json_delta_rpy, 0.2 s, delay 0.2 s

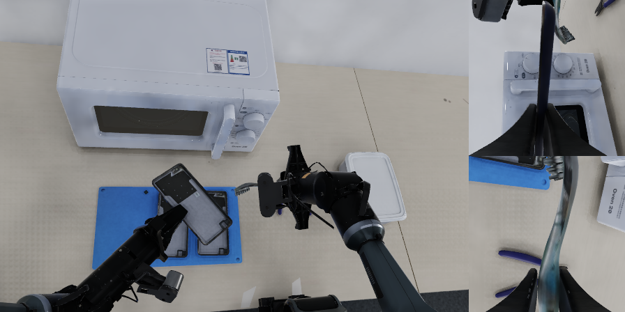R 256 -289 160, 36 4 -93, 93 9 37, 16. L 186 -63 209, 70 -70 -15, -10 11 -99, 6. Camera -5 -10 867, 41 -22 -88, -8 -98 21

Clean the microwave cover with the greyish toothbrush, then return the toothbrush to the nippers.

{"right": {"position": {"x": -11.0, "y": 23.8, "z": 21.4}, "rotation": {"roll": 1.7, "pitch": -2.4, "yaw": 2.3}, "grip": 0.00}, "left": {"grip": 0.00}}
